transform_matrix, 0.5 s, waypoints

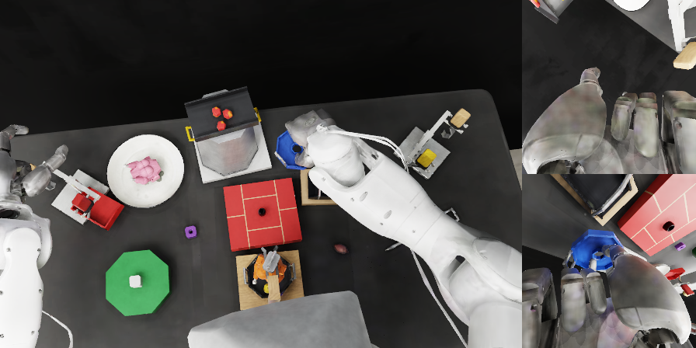R 560 -121 77, 5 2 -100, -100 9 -5, 24, tips -40 -79 197, -39 -110 196, -19 -77 100, 0 -79 94, 19 -84 81. L 580 369 233, 64 -46 -62, 57 82 -2, 74, tips -54 58 200, -53 144 200, -17 76 101, 2 78 95, 21 81 85. Camera 181 25 1073, 32 -5 -95, -16 -99 0
right matrix: -0.084 -0.995 0.050 0.560 -0.996 0.085 0.023 -0.121 -0.027 -0.048 -0.998 0.077; gripper: 0.024; thumb: -0.040 -0.079 0.197; index: -0.039 -0.110 0.196; middle: -0.019 -0.077 0.100; ring: 0.000 -0.079 0.094; little: 0.019 -0.084 0.081
left matrix: -0.518 0.571 0.637 0.580 0.338 0.821 -0.460 0.369 -0.786 -0.023 -0.618 0.233; gripper: 0.074; thumb: -0.054 0.058 0.200; index: -0.053 0.144 0.200; middle: -0.017 0.076 0.101; ring: 0.002 0.078 0.095; little: 0.021 0.081 0.085

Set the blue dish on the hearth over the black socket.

right matrix: 0.248 -0.969 -0.014 0.440 -0.968 -0.249 0.037 -0.022 -0.039 0.004 -0.999 0.069; gripper: 0.011
left matrix: -0.519 0.570 0.637 0.581 0.338 0.821 -0.460 0.369 -0.785 -0.023 -0.619 0.234; gripper: 0.077; thumb: -0.054 0.059 0.200
